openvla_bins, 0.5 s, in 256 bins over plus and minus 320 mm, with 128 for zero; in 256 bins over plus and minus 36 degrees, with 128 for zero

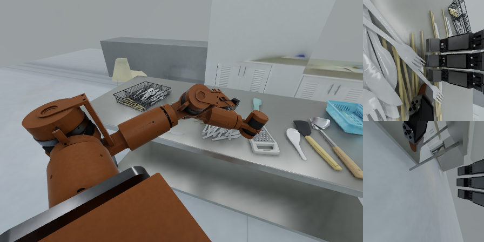R 641 675 327, 38 40 83, -71 -44 54, 114, tips -129 -30 147, -227 -163 111, -203 -195 108, -176 -221 95. L 194 -37 938, -4 79 61, -93 -25 26, 14, tips -134 69 119, -118 90 116, -86 108 114, -63 131 104. Base. Head 53 35. Camera 513, 0 -82 -57

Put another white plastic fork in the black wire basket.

128 128 128 128 128 128 255 128 128 128 128 128 128 128 128 128 128 128 128 130 127 126 128 128 128 27 128 128 128 128 128 128 128 128 128 128 128 128 128 128 128 128 128
